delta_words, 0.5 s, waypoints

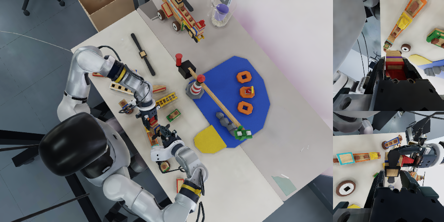R -20 728 58, -53 60 61, -7 -74 67, 31. L -62 749 85, 13 74 -66, 66 43 62, 31. Camera 900, 0 98 19, 100 0 0

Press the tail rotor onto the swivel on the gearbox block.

R left 1 up 1 near 2 ccw 1 tipleft 1 close 31 L left 3 down 1 near 1 cw 1 close 31
